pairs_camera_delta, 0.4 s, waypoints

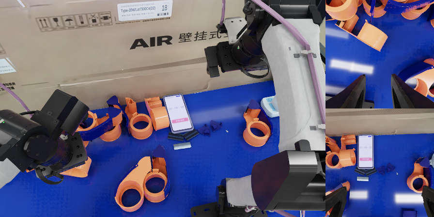R 162 -102 599, -11 17 98, 98 -16 14, 90. L -225 121 579, -11 31 95, 92 -33 22, 29. Camera 733, 0 -60 -80

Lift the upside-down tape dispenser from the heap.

L: position x=+102 y=+108 z=+35 rotation rx=-5.9 ry=-5.5 rz=-8.4 grip=-1
